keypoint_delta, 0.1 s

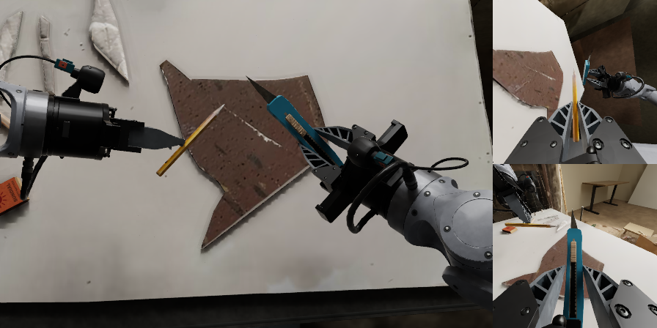R 89 735 165, -61 55 56, 68 1 73, 25. L -82 726 156, 93 37 -5, 34 -90 -28, 7. Camera 854, 1 98 18, 100 -1 0

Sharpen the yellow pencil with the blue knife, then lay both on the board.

R509505500524507519490507481 L496499495492522510495507508
